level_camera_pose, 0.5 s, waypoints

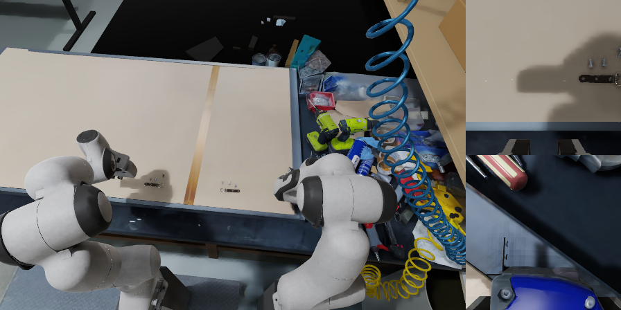R 324 1130 517, 0 100 -1, 51 -1 -86, 63. L -475 1001 544, 0 100 0, 100 0 -10, 19. Camera 1154, 2 83 55, 100 -2 0
R581782379500600499551499414063 L381750386500600500600500490019

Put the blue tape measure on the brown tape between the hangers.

R581781379500600500551500414058
